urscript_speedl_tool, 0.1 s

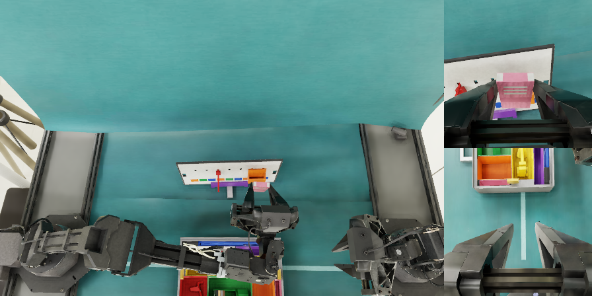R 236 807 114, -57 82 1, 2 0 100, 24. L 76 832 282, 0 24 97, 99 12 -3, 38. Camera 1031, -2 91 42, 100 2 0

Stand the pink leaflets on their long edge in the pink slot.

speedl(in_tool([0.000, 0.000, 0.000, 0.00, 0.00, 0.00]), a=5) # right
rq_move(149) # right
speedl(in_tool([-0.032, 0.010, -0.066, -0.13, 0.31, 0.58]), a=5) # left
rq_move(143) # left
